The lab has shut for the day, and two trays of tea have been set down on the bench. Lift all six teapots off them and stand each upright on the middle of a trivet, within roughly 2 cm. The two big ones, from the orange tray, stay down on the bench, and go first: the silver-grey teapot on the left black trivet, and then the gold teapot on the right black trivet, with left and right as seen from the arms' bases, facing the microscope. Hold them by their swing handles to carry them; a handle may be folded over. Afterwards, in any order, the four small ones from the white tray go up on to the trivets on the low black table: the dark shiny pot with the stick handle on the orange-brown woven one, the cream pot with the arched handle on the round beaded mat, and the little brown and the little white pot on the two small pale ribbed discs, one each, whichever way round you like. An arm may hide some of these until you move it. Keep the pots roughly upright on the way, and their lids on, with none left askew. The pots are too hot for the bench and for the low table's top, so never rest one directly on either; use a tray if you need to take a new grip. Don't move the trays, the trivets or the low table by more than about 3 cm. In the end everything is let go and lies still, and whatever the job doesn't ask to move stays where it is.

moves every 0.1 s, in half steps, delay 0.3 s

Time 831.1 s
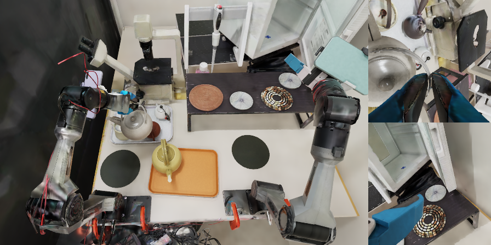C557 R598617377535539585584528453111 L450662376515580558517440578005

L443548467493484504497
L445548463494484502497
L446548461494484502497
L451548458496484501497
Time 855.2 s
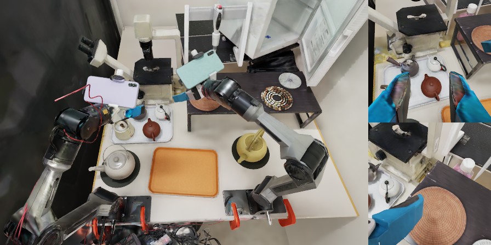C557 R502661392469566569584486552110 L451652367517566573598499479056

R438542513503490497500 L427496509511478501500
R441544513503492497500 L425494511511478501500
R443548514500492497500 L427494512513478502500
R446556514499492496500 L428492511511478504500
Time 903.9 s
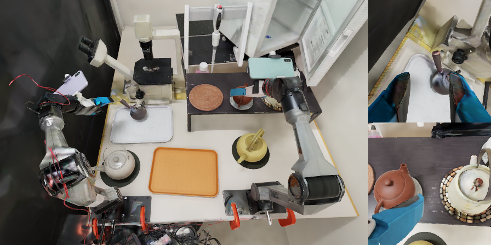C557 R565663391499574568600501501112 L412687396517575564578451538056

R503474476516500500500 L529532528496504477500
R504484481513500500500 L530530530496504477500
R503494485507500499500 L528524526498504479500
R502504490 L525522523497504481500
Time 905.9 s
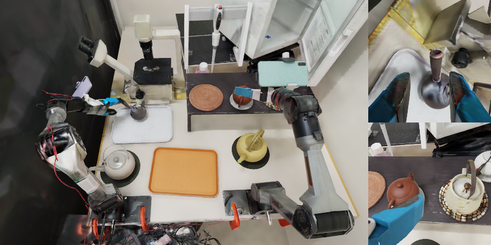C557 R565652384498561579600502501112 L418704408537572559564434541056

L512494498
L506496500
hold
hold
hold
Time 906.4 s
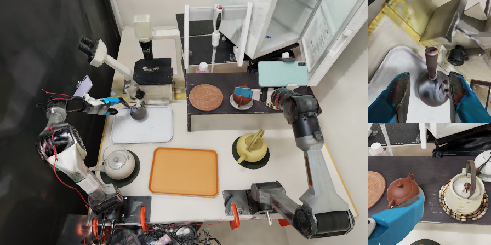C557 R565652384498561579600502501112 L420703408539571558563433539056

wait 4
L506514510
L511526519
L516540531
L514546538501496502500
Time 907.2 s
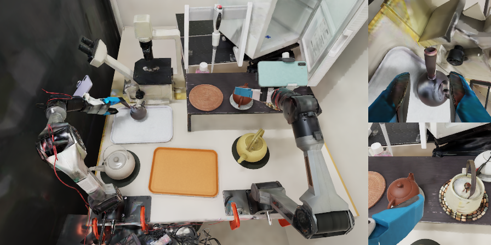C557 R565652384498561579600502501112 L421703408540571558563433539056

L510542536
L507536530
L505530522
L504526515
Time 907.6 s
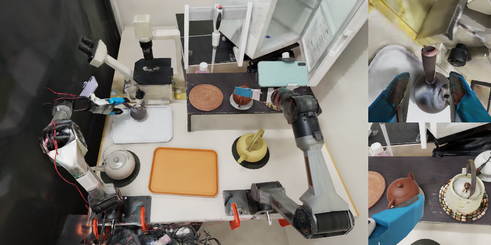C557 R565652384498561579600502501112 L425709413541571558562432539056

L499518508500498503460
L494512505500496503460
L493508501500496503460
L493506501500496503478
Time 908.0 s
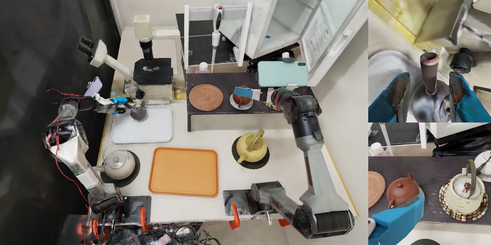C557 R565652384498561579600502501112 L426712416541571558562432539049

L492508499500498503479
L492508499500498503479
L494506500
L497496497
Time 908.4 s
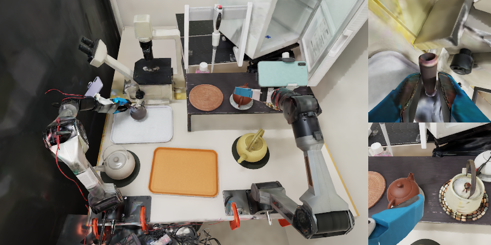C557 R565652384498561579600502501112 L426713416540571558562432539023

L499486493
L507460486
L512436480
L524404469
L541376462
L563360457503502495490
L575356455503504495490
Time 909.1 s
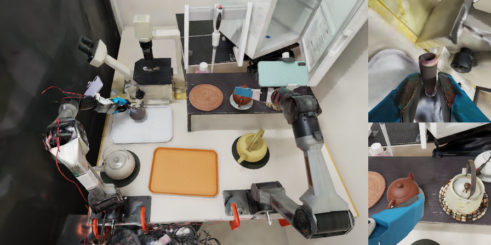C557 R565652384498561579600502501112 L426709414537573558564435541023

L583360462503504495490
L585364467503502495490
L587376476
L588384483
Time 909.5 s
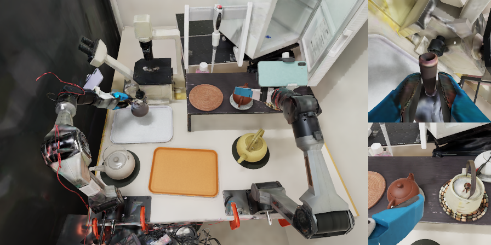C557 R565652384498561579600502501112 L434693408538573557564435540023

L581396494
L575406499
L569416504505498496490
L566422507505498496490
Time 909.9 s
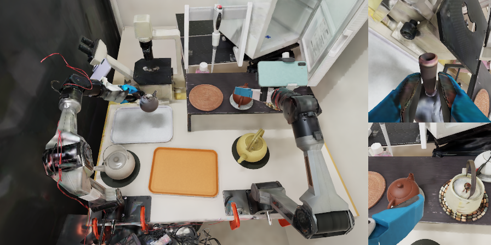C557 R565652384498561579600502501112 L450677404540573555565434539023

L564428511506498498490
L565436515505496496490
L565446518505496496490
L566452520505494496490
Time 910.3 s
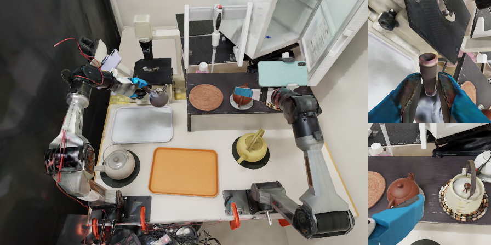C557 R565652384498561579600502501112 L460669405541573555565435538023

L568454521505494496490
L568452524505494496490
L569452528506494495490
L567456527506494495490
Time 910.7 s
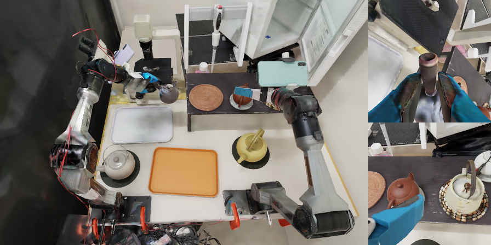C557 R565652384498561579600502501112 L472665406541574554566435538023

L569460523506494495490
L571462522508494494490
L571464522509494495490
L570464524509494495490
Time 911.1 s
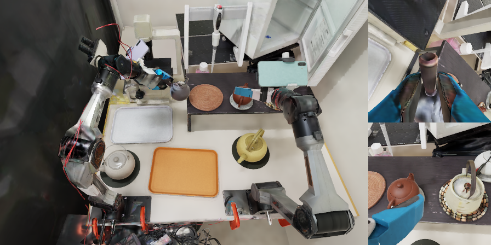C557 R565652384498561579600502501112 L484664408540574554566436539023

L570460527510494494490
L566460528512494492490
L546458524509494492490
L539456522512494492490
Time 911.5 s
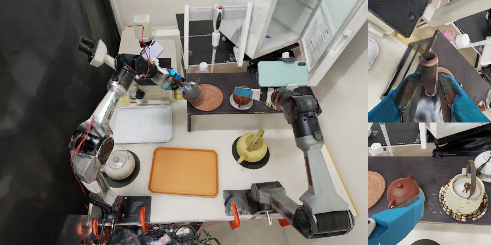C557 R565652384498561579600502501112 L496666409539575553567437540023

L534454521512494492490
L531456521512494492490
L529454522511494491490
L521452522511496491490
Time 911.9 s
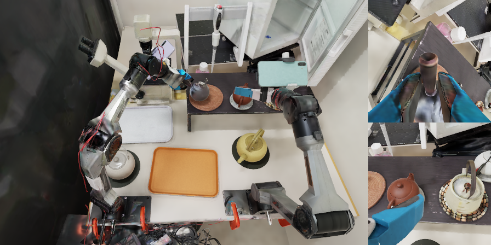C557 R565652384498561579600502501112 L505667410539576553567438540023

L517450520512496492490
L515452518512496492490
L519454516512496492490
L519454516509494492490
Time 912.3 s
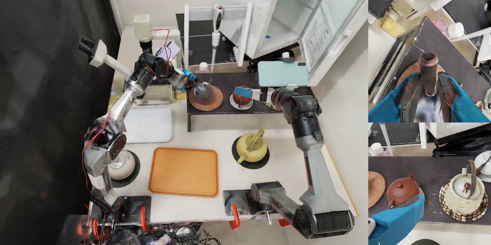C557 R565652384498561579600502501112 L509668411539575553567437540023

L517452517511494491490
L511450517511494491490
L506450516512496492490
L503450519512496492490
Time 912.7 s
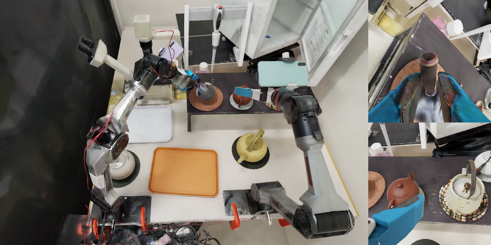C557 R565652384498561579600502501112 L512669411539576553567438540023

L503450519512496492490
L503450519512496492490
L501448517511496491490
L502454514509496492490
L502466512508496494490
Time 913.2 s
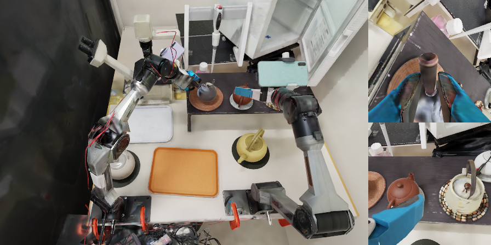C557 R565652384498561579600502501112 L512668411538576553567438540023

L499476508505498496490
L498484504
L498490501
hold
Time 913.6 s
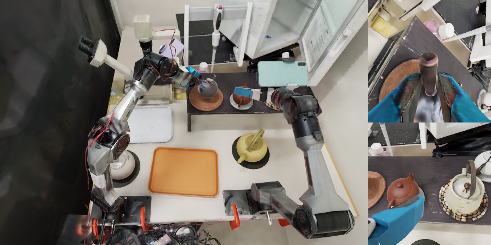C557 R565652384498561579600502501112 L513664413539573556565435539023

hold
hold
hold
hold
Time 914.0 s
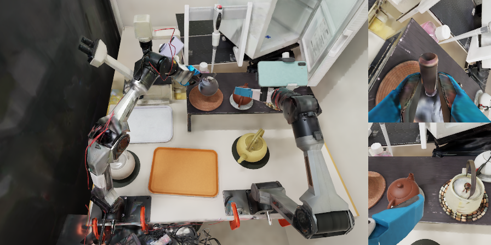C557 R565652384498561579600502501112 L513663413540572557564434538023

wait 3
L500516497
L503532497
L504546499
L507552505
L505542506
L505530506
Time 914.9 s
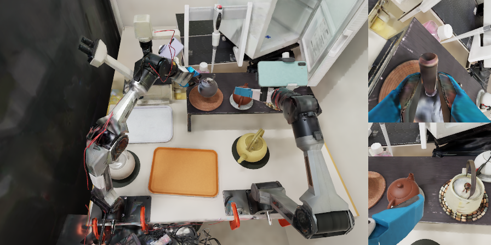C557 R565652384498561579600502501112 L513666412540572557565434539023

L505512503503500497534
L504512502502500499534
L503512500500500500527
L499528496495500504508
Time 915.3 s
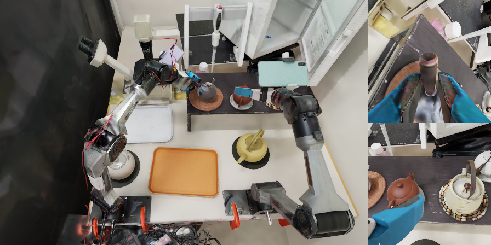C557 R565652384498561579600502501112 L513671413540572557564434538026

L499542493492500506500
L499544493492500506500
L498540494492502506500
L489518483494502505500
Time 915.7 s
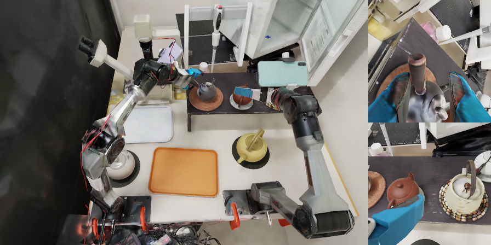C557 R565652384498561579600502501112 L514667414542568560562430536056

L479494476
L466466453
L454436437
L452424431
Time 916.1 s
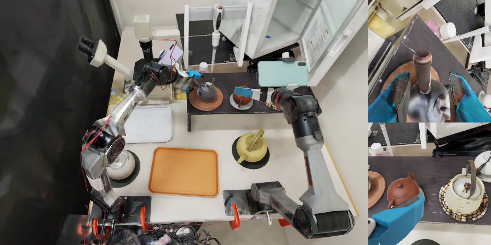C557 R565652384498561579600502501112 L513669412541570558563432538056

L452426433
L465456456
L479478476
L489490491
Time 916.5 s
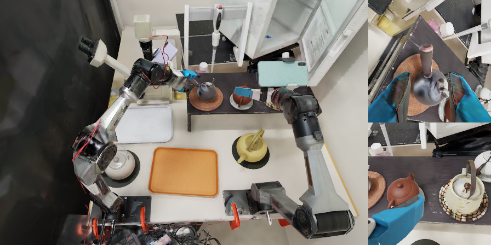C557 R565652384498561579600502501112 L508660404541570558563432537056

L493494495
L495492497
L495492497
L496492495
